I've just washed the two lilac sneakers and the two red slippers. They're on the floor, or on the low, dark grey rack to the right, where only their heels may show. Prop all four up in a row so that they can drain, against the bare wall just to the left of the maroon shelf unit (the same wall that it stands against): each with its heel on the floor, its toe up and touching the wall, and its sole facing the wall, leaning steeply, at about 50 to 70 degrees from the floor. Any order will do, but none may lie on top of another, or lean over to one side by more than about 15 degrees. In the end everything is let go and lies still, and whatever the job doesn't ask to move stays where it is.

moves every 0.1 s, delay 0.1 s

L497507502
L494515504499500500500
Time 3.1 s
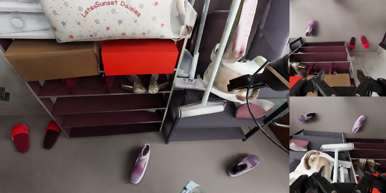C551 R582589333494587549401500487087 L406586313498587548400501494087

L486534510497500500500
L480551515496501500500
L472571521494501500500
L465587525493501500500
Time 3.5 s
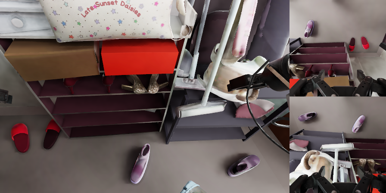C551 R582589333494587549401500487087 L403593315498588547400501494087

L460598528493501500500
L457604530492501499500
L456608530492501499500
L455609530492501499500
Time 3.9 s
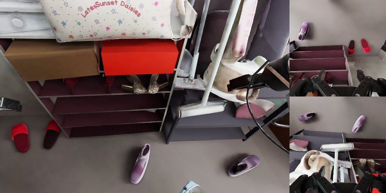C551 R582589333494587549401500487087 L396611321498591542400500495087

L455610530492502500500
L455610530492502500500
L455611529492502500500
L455611529492501500500
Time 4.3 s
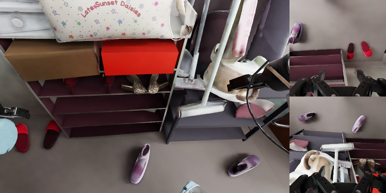C551 R582589333494587549401500487087 L385637329499593536400500496087

L455611529492501500500
L456611530492501500500
L456611530492501499500
L456610531492501499500
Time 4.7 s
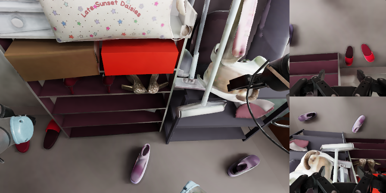C551 R582589333494587549401500487087 L373667337499596529400500497087

L456611531492502499500
L457611531492502500500
L457612531492502500500
L458612530492501500500
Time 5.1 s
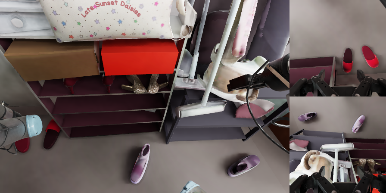C551 R582589333494587549401500487087 L363693345500597522400501498087

L458612530492501500500
L458612530492501500500
L460613530493501500500
L461614530493501500500
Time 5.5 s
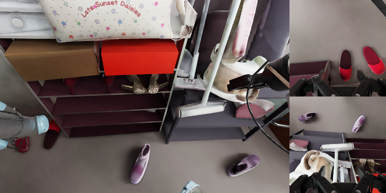C551 R582589333494587549401500487087 L353719353500599516400501499087

L466607527494501500500
L470600525495501500500
L477582519496501500500
L483565515497501500500
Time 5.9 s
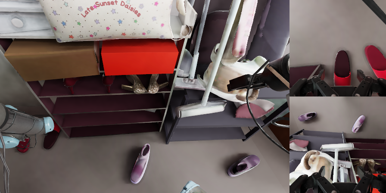C551 R582589333494587549401500487087 L346742359501599511400501500087

L489544509
L494527505
L497515502
L498508501
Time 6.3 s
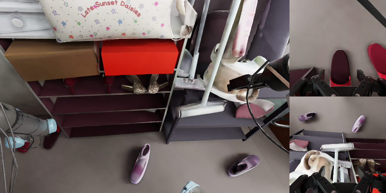C551 R582589333494587549401500487087 L342757363501600509400501501087

L499503500
hold
hold
L500498500
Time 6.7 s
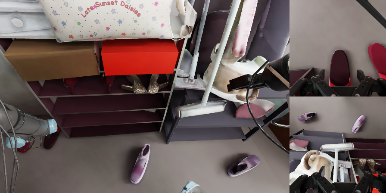C551 R582589333494587549401500487087 L341759363501600508400501501087

L500497500
L500498500
L500498500
L500498500
L500498501
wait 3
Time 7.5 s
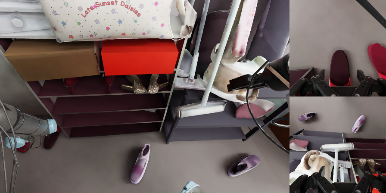C551 R582589333494587549401500487087 L341758363501600508400501501087

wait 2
L500507501499500500500
L500513503498500500500
L500529505495500501500
L500543506493500501500
L500554506493500501500
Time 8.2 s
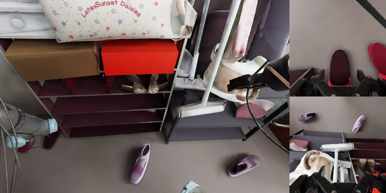C551 R582589333494587549401500487087 L341761364500600507400500501087

L500562505494500500500
L500560503496500500500
L501556501
L501547499
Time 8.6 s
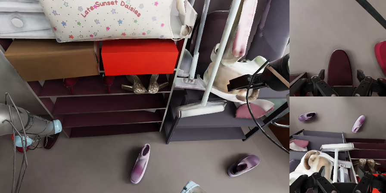C551 R582589333494587549401500487087 L341772365500600503400500501087

L501539499
L501529499
L501521499
L500514499
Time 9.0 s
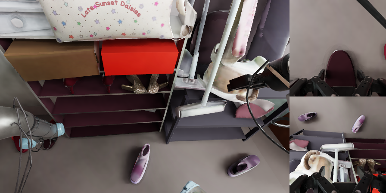C551 R582589333494587549401500487087 L341783366500600502400500501087

L500509499
L500506499500500500460
L500505498500500500460
L500504498500500500460
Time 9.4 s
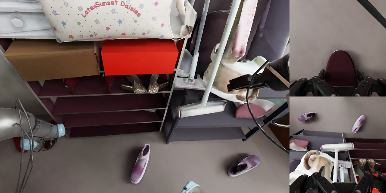C551 R582589333494587549401500487087 L341786366500600502400500501087

L501503498
L501502499500501500460
L502499496500500500460
L502499496499500500460
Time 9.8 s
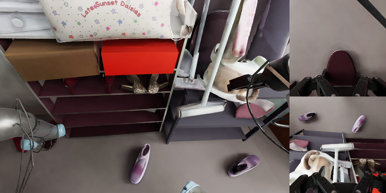C551 R582589333494587549401500487087 L341786366500600502400500501076

L502499496499500500460
L502499496
L502500496
L502500497
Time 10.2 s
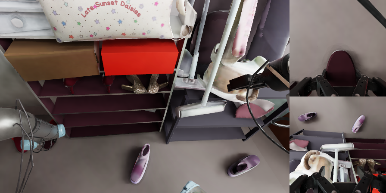C551 R582589333494587549401500487087 L341786365500600502400500501076

L502500497
L501500497
L502496499502500500490
L502493500505500499490
L503485505512500499490
L503478510518499499490
L503469520527498500490
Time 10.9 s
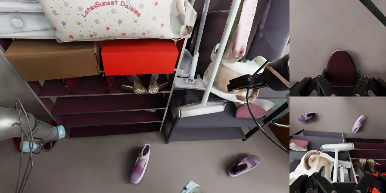C551 R582589333494587549401500487087 L342785365500600506400500501076

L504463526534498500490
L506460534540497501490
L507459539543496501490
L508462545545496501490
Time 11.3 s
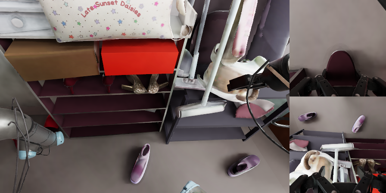C551 R582589333494587549401500487087 L343778371500595531400500499074

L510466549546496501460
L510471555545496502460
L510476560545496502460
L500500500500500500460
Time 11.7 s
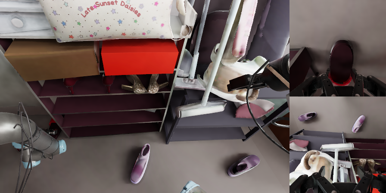C551 R582589333494587549401500487087 L344770381497580560400500496060

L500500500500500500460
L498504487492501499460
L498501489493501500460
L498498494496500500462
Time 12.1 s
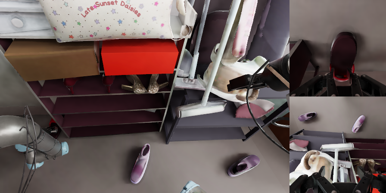C551 R582589333494587549401500487087 L345769386496572569400500494030

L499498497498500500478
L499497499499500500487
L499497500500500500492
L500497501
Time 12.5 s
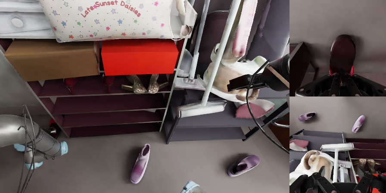C551 R582589333494587549401500487087 L345770385497574568400500495002

L500498501
hold
hold
hold
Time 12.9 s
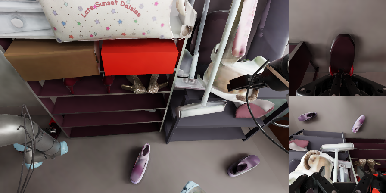C551 R582589333494587549401500487087 L345769385496574568400500495001

hold
L500501499498500500540
L500501497495500500540
L499502493489501500540
L498502490483502500540
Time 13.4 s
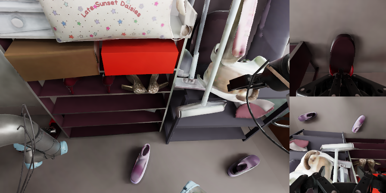C551 R582589333494587549401500487087 L345769385497574567400500495005

L497502485476502499540
L496502482471503499540
L496502479467503499540
L496502477465503499540
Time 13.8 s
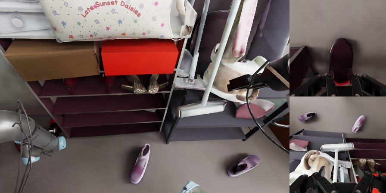C551 R582589333494587549401500487087 L344770382498585553400500496043

L496501477466503499540
L496500479469503499530
L497499483475502499515
L498499487480502499508
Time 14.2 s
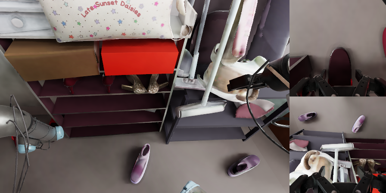C551 R582589333494587549401500487087 L343770377499595530400500498080

L498499491487501500505
L499499495492501500500
L499499498496500500500
hold
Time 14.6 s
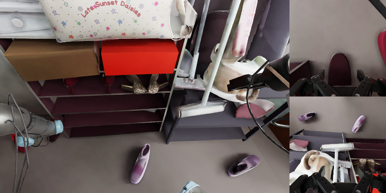C551 R582589333494587549401500487087 L342770374500599515400500499088

hold
hold
hold
hold
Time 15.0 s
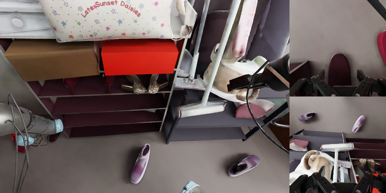C551 R582589333494587549401500487087 L342770374500599513400500499088

hold
L500504502
L500509505502500500500
L501520509
L501532512503501500500
L502539512
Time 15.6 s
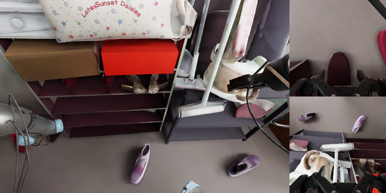C551 R582589333494587549401500487087 L342771376500599514400500499088

L502542511
L502539508
L501535505
L501528503
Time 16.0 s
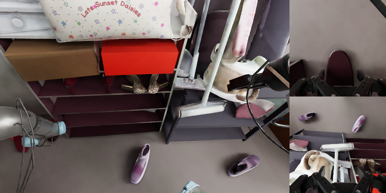C551 R582589333494587549401500487087 L342780379500599516400500500088

L501522501
L501515500
L501510499
L501507499500500500460
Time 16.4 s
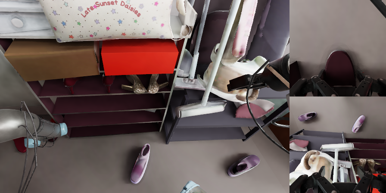C551 R582589333494587549401500487087 L342785380500599516400500500088

L501505499500500500460
L501504499500500500460
L501503499
L501501499500500500460
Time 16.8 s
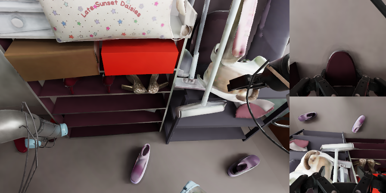C551 R582589333494587549401500487087 L342786380500599516400500500078

L501498496500500500460
L501498495500500499460
L501498496499500499460
L501498496
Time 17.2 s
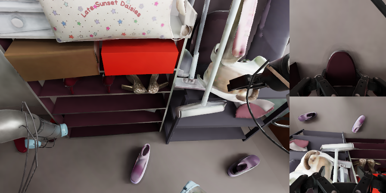C551 R582589333494587549401500487087 L342786379500599517400500500076

L501499497
L500499497
L500499498
L500499498
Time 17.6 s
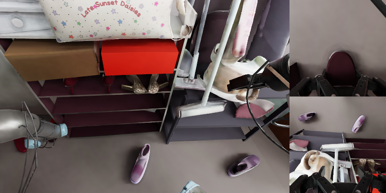C551 R582589333494587549401500487087 L343786379500599516400500500076

L500497497501500500490
L500494497503500500490
L501489496510500500490
L501483496516499500490
L501478498523499501490
L502474500528498501490
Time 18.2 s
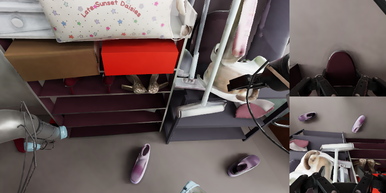C551 R582589333494587549401500487087 L343785378500598520400501500076

L501476500526498501490
L502479500523498500490
L501486498516499500490
L501491498510499500490
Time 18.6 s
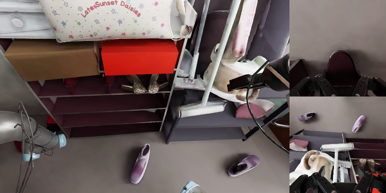C551 R582589333494587549401500487087 L343779378499590543400500498076

L500495498506500500490
L500497499
L500498499
hold
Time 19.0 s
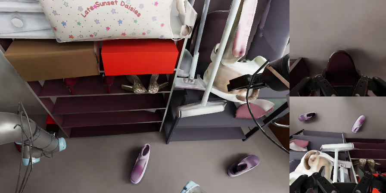C551 R582589333494587549401500487087 L343778378499587549400500498076

hold
hold
hold
hold
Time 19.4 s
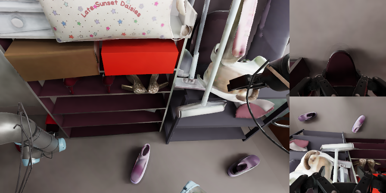C551 R582589333494587549401500487087 L343778378499587549400500498076

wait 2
L500496503504499500490
L501493506508499500490
L503484514518498500490
L506479521527497501490
L508475533535497501490
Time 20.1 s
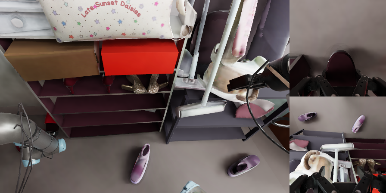C551 R582589333494587549401500487087 L343776379499585553400500498076

L509470544540496502490
L508474553539496502490
L508479560537496502490
L506490556528497501490
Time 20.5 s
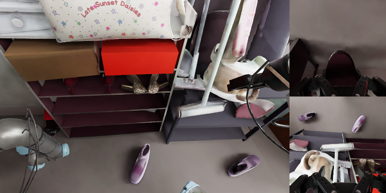C551 R582589333494587549401500487087 L345769390496563577400500494075

L504500551521498501490
L502508540513499501490
L501513531508499500490
L500514522504500500490
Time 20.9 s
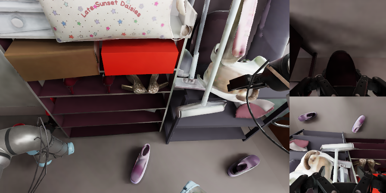C551 R582589333494587549401500487087 L346768403493547588400500492076

L500512516
L500510510
L500508507
L501506504
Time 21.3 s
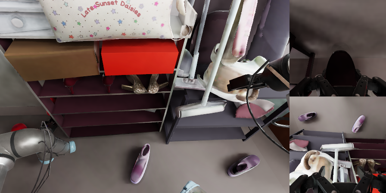C551 R582589333494587549401500487087 L346770407493544589400500492076

L501505502
L501504500
L501503500
L501503499
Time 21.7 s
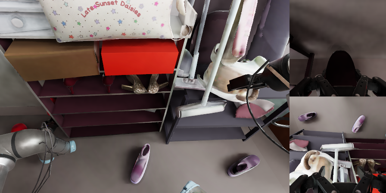C551 R582589333494587549401500487087 L346771408493544590400500493076

L501503499
L501503499
L501502499
hold
hold
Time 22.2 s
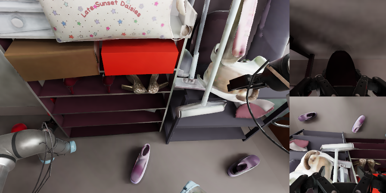C551 R582589333494587549401500487087 L346771408494544589400501493076

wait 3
L500501500
L500503500
L500503500500500500514
L500503500500500500513
L500502501500500500513
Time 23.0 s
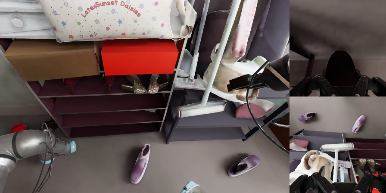C551 R582589333494587549401500487087 L346772408494544589400501493075

L500501501500500500513
L500499497500500500513
L500498493
L501493484
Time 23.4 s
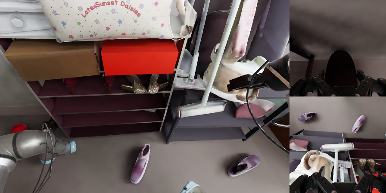C551 R582589333494587549401500487087 L346772408494544590400501493088

L501487476
L499478465499499500500
L497473455497498500500
L486469445491495499500
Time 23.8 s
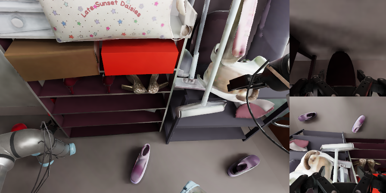C551 R582589333494587549401500487087 L346771404494545589400501492088

L475466438485493498500
L457467433474488496500
L442469430465484494500
L429474429456479490500
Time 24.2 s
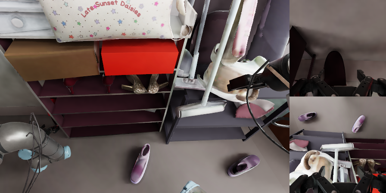C551 R582589333494587549401500487087 L341764389489555583401501486088

L420478428450476487500
L414485430446474483500
L412490431445473480500
L418498437449475479500
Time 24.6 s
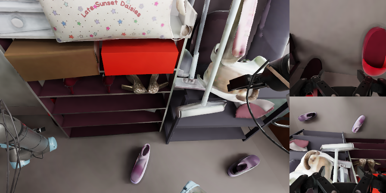C551 R582589333494587549401500487087 L322760373484584552405502468088

L423504444453476478500
L437507454462480481500
L450509464470484484500
L467506475481489489500
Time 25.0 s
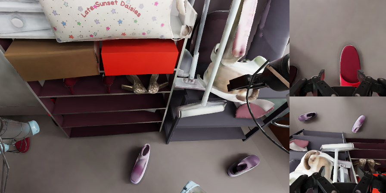C551 R582589333494587549401500487087 L305761361492599515414501450088

L481506484488494494500
L490503491494497497500
L495501495497498499500
L497501497
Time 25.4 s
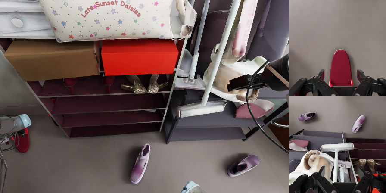C551 R582589333494587549401500487087 L299763357498600502417500444088

L498500498
hold
hold
hold
